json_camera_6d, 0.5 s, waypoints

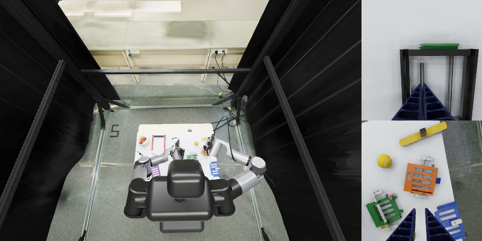R 252 252 1262, 4 17 99, 99 15 -6, 16. L -36 327 1419, 3 18 98, 99 15 -6, 5. Camera 1440, 1 -42 -91
{"right": {"position": [0.252, 0.252, 1.262], "rotation": [0.162, -0.974, 0.161, 0.986, 0.154, -0.062], "gripper": 0.016}, "left": {"position": [-0.036, 0.327, 1.419], "rotation": [0.157, -0.973, 0.169, 0.987, 0.149, -0.061], "gripper": 0.005}}

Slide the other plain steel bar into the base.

{"right": {"position": [0.253, 0.252, 1.262], "rotation": [0.162, -0.974, 0.160, 0.986, 0.154, -0.064], "gripper": 0.016}, "left": {"position": [-0.033, 0.324, 1.420], "rotation": [0.156, -0.973, 0.167, 0.987, 0.148, -0.063], "gripper": 0.000}}
